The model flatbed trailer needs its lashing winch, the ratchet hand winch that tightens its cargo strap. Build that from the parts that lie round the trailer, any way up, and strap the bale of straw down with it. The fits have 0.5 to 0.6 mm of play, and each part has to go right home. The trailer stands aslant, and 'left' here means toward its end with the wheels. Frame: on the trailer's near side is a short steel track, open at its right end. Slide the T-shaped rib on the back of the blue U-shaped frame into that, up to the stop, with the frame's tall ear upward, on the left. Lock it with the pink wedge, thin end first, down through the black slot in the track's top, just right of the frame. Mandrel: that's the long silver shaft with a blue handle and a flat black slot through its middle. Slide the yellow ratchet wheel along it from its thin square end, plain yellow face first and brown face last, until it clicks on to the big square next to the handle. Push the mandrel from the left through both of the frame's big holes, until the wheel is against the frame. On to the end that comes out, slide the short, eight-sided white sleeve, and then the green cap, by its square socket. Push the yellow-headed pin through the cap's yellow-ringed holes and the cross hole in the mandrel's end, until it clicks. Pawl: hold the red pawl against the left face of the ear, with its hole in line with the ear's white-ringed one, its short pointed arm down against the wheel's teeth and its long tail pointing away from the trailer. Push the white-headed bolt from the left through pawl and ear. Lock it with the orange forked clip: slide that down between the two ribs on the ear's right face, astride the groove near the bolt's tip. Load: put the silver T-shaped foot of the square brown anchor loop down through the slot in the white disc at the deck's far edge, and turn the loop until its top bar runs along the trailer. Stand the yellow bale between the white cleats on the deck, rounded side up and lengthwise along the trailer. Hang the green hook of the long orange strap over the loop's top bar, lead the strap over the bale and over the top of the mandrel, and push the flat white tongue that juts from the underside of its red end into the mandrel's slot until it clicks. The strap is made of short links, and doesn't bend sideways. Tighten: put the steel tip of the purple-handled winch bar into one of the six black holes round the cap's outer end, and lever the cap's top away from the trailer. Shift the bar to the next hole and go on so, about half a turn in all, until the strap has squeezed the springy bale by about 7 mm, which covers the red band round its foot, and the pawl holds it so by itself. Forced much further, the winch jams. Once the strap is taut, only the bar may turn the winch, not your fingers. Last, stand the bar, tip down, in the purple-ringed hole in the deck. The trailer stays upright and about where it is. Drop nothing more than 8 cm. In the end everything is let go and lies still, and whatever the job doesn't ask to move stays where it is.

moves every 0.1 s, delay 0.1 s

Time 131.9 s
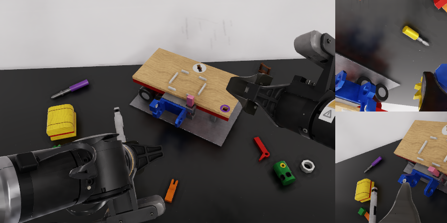C551 R531580329451539578580555523055 L477616316493587549404508472021

R515472513523496490500 L487495505497478487490
R511473512522494490500 L489495505497477487490
R507475510521494489500 L490494505498477487490
R503478509520493488500 L490494505498477487490
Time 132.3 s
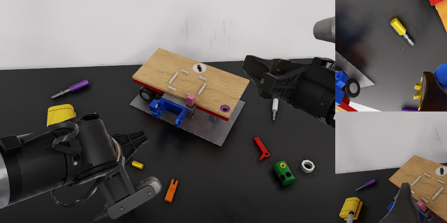C551 R535571334451524584585537538055 L471616317491590543415515449021

R501479509520494487500 L490494505498477487490
R498482510519493486500 L491494505498477487490
R494485512518492484500 L492494505498477486490
R491489514517491483500 L493494505498478487490
